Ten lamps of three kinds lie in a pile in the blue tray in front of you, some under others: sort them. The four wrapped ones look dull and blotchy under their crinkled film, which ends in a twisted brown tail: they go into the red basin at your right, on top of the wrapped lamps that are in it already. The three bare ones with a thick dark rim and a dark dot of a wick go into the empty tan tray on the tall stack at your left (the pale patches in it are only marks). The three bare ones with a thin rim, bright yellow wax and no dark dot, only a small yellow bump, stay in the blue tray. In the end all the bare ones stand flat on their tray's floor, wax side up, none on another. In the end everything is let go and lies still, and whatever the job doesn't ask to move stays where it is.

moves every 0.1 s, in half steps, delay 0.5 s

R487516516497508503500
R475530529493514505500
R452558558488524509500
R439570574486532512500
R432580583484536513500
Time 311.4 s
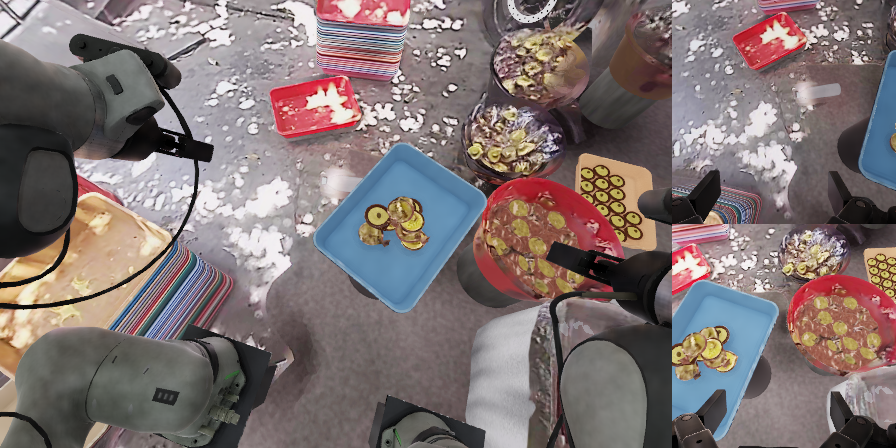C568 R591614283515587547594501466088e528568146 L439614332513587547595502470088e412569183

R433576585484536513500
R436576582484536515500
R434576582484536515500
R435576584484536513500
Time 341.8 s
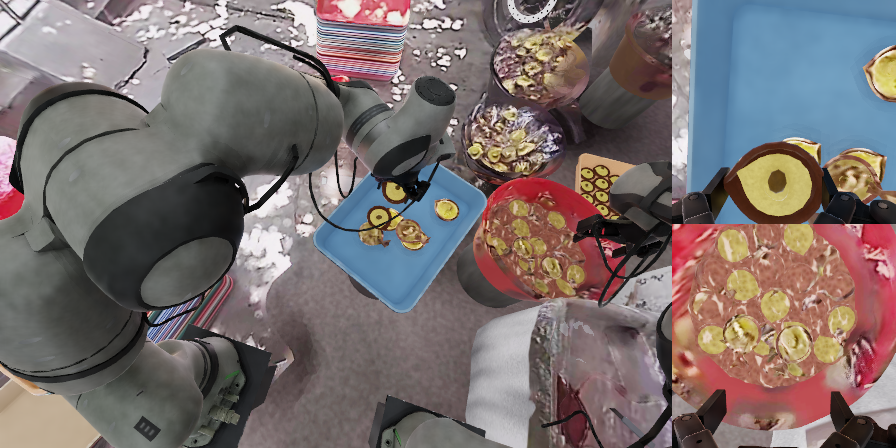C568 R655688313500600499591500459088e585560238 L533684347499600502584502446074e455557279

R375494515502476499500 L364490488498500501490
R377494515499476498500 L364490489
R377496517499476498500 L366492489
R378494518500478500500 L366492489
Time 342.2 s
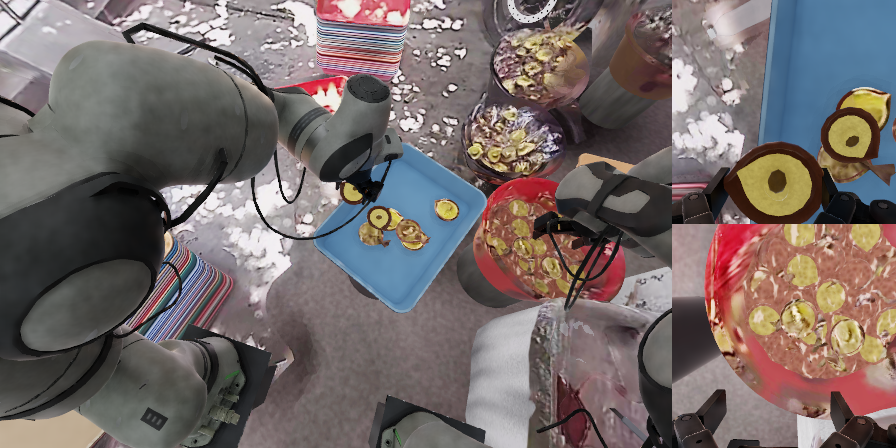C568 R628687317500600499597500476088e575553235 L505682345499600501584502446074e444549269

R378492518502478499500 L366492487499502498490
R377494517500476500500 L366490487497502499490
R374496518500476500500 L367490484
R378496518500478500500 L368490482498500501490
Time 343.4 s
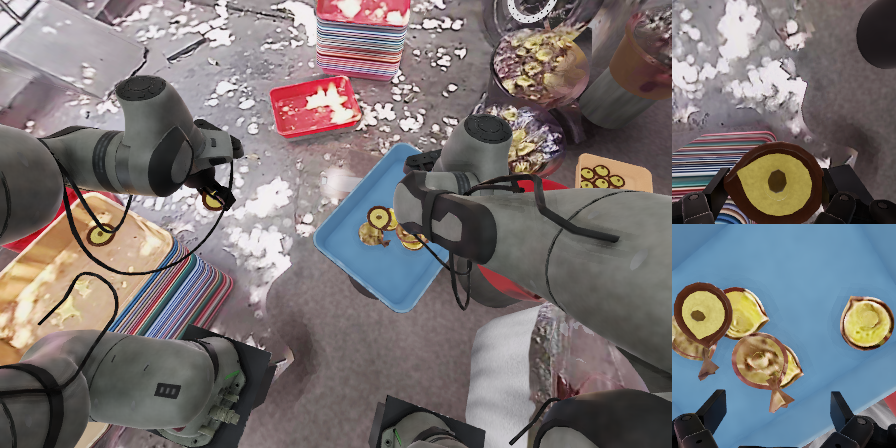C568 R552683327501600501596499528088e554547231 L420677337498600498584501446074e423542242

L382492437498500501490
L388492435
L419496453
L442496467
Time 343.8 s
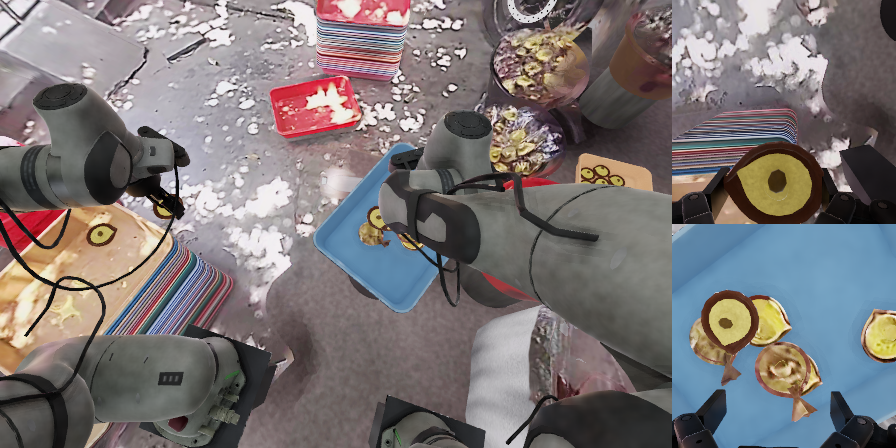C568 R550683327501600500596499529088e553547232 L393676330497600497584501446074e420542236

L477498485
L491498493
hold
hold
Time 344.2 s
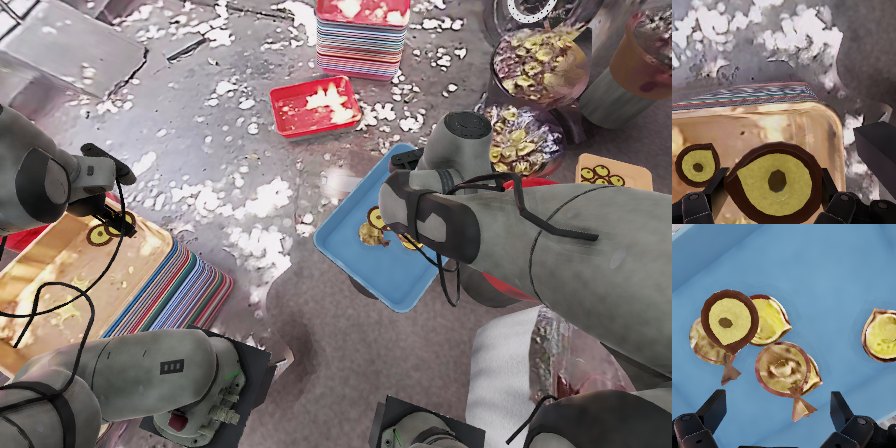C568 R550683327501600500596499529088e553547232 L371674318497600497584501446074e419543232

R500530500 L486524493
R503560501499500498500 L473550487
R503586503 L467596487
R501586504 L473620491499502503490
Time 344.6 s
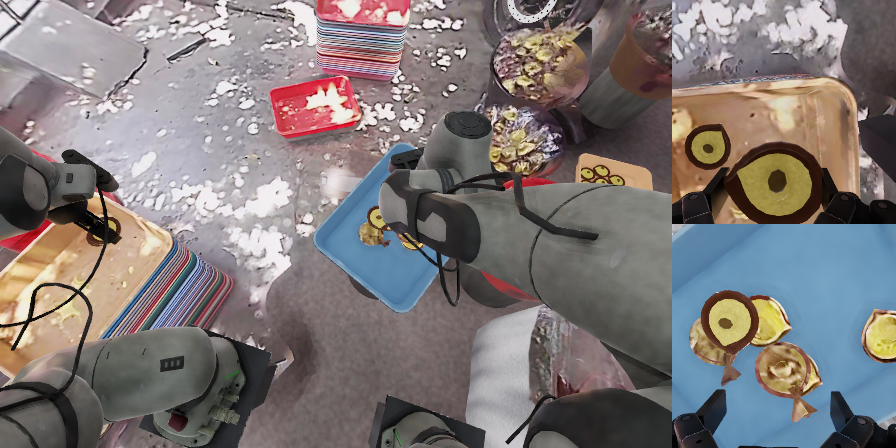C568 R550683327501600500596499529088e554548234 L368674316497600496584501446074e418543233

R499560503 L489614500
R499540503 L496592506
R501520504 L500556504
R501512502 L496538501
R499506503502500499460 L499520503
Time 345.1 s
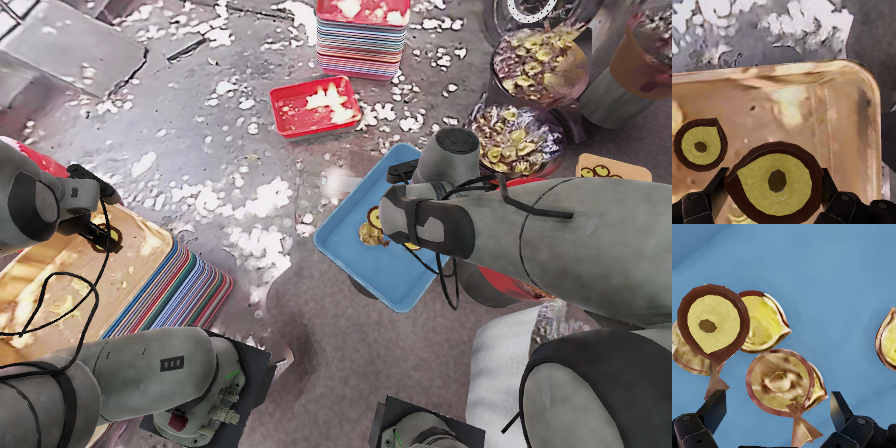C568 R550698327501600499596499529088e557552241 L362690313496600495584500446074e415543245

R498504501502500499460 L499514503
R500502500502500499460 L498508501502498499514
R500502500500500500460 L498506501502498499514
R500482500500500500460 L500502500500500500514
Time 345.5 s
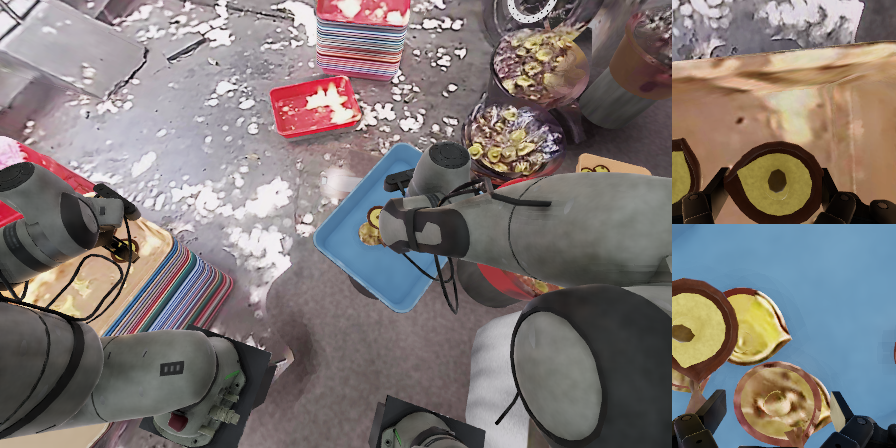C568 R550704327502600499596499529088e558555246 L362704313496600495584501445074e412546265

R500460500500500500460 L500502500500500500508
R511426500500500500460 L500482500
R520406496 L500462500
R526422496 L504424500
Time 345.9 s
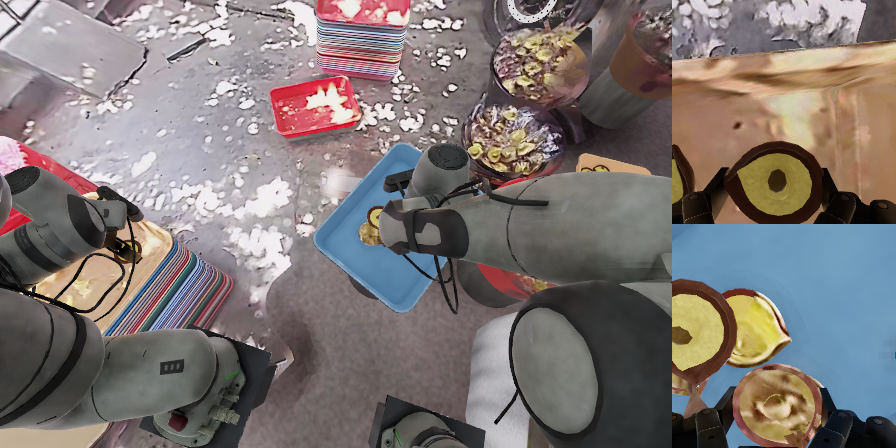C568 R550704328502600500596498529070e558555246 L362706313496600496584501446080e411547268

R525446497 L506402498501500497500
R510480498 L503392497503500497500
R502494499 L502396495504500494500
R495500498 L500422496502500495500
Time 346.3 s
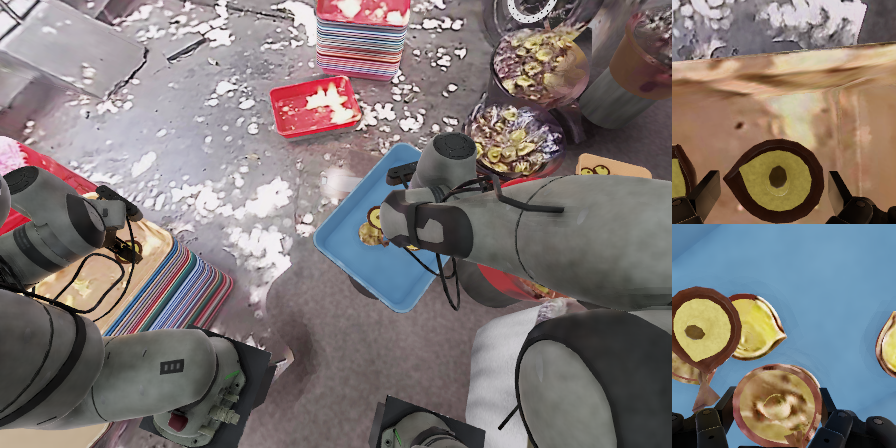C568 R553692328502600500596498529070e556551240 L362703314496600496584501446088e412546262

L503442497503502497500
L501476497
L503494497
L501504497
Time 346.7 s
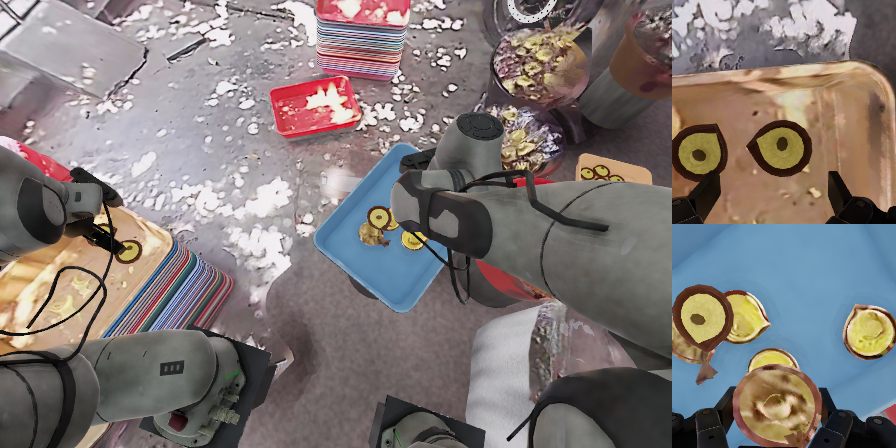C568 R556685328502600500596498529070e555548234 L362682314499600499584501446088e414543241

hold
hold
hold
hold
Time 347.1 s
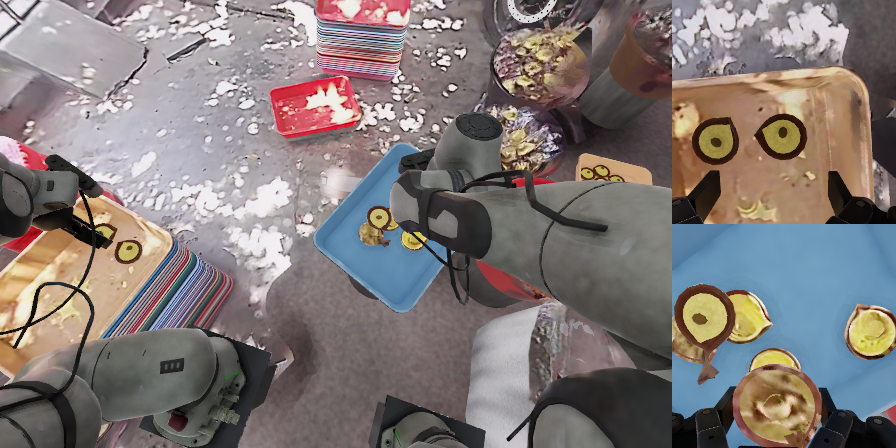C568 R556685328502600500596498529070e555548234 L362675314500600500584500445088e416543230

R528498506 L522500511
R554498511 L544500523
R597496522 L584502544
R614500526499500503490 L606502555
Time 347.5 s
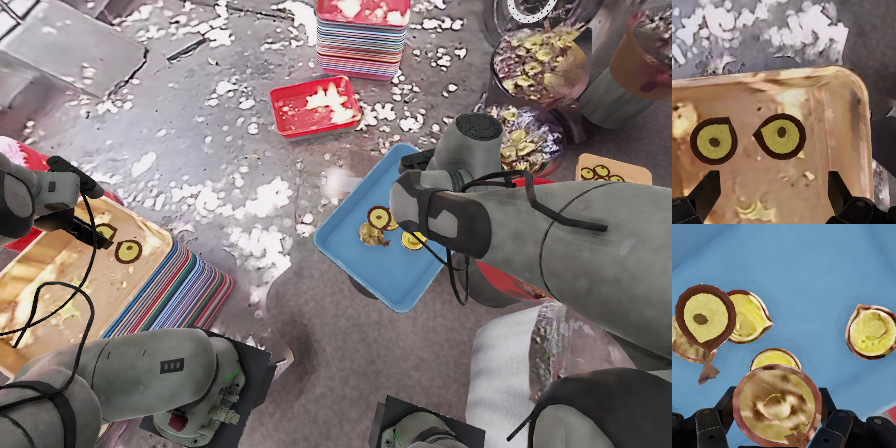C568 R556685328502600500596498529070e556548234 L362675314500600500584500445088e416543230

R625498528 L621502560
R625498528497500503490 L619502560
R621496527 L620504553
R621498529 L623506548
R623498528499498503490 L626504536502498499500
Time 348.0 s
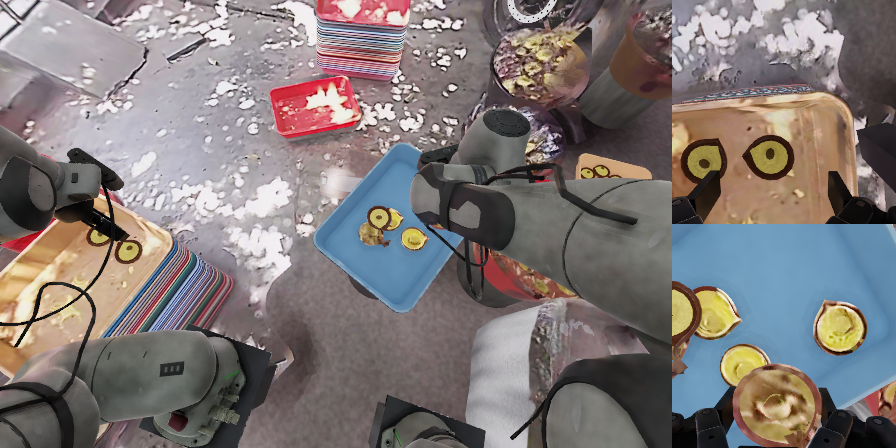C568 R572684331502600501596498529070e560550236 L377675322500600500583500445088e417543232

R623498528 L628504529
R623500528497500503490 L629506522
R623506527 L630508517
R619528528 L631506515
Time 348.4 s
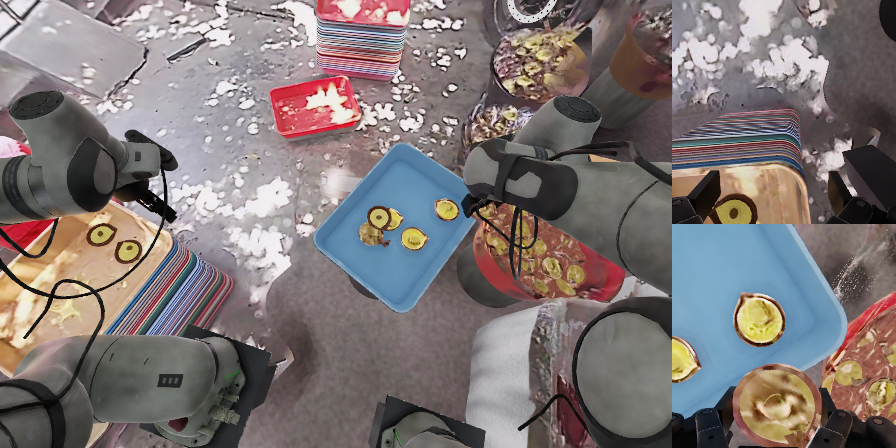C568 R599684336500600500596500529070e569554241 L402676333500600500583500445088e419542236

R616544527499500503490 L631506510502500499500
R597576522 L632506508
R581594519497500503490 L631508504
R548614513 L630506502
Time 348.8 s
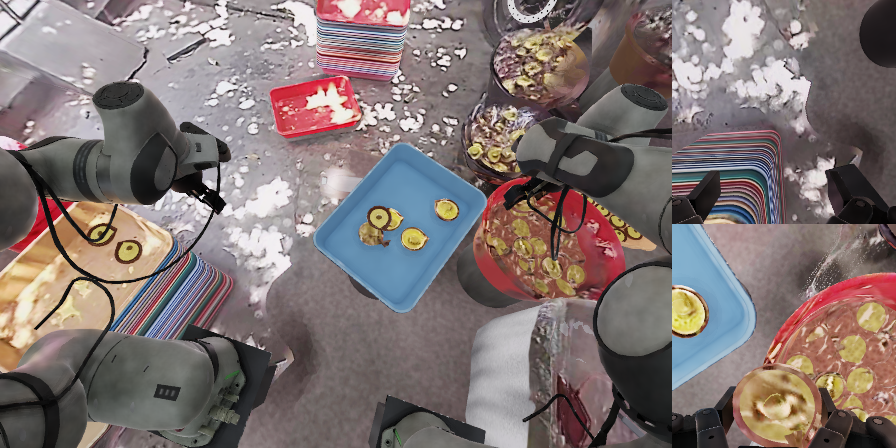C568 R624684341499600499596501529070e579563247 L428677337499600501584501445088e422542241

R533622513 L632506501
R522624506500500500490 L631506499502498499500
R522624506 L630508498
R517600506 L630508498
